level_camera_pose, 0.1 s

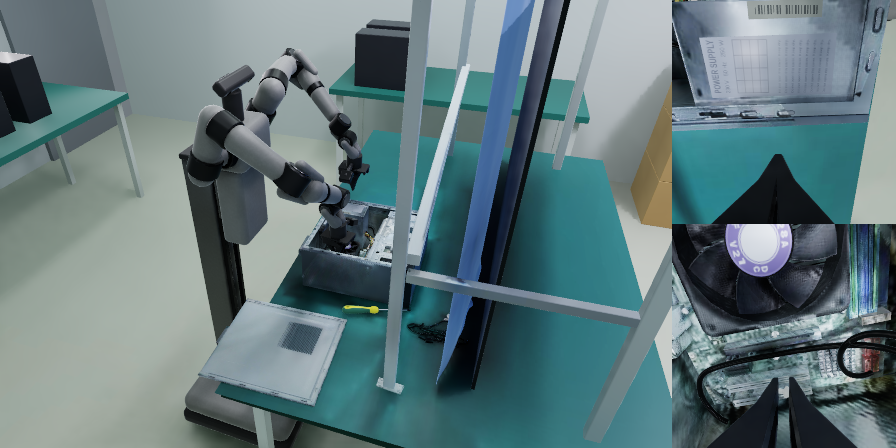R 10 1057 1353, 3 100 -1, 87 -3 -50, 6. L 65 937 1615, -2 100 0, -94 -2 35, 0. Camera 1153, 0 56 83, 100 0 0
R502764588503600499587497450006 L516734654498600500406498535000

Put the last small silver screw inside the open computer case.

R502769589502600500587498450002 L516734654499600500406499535000
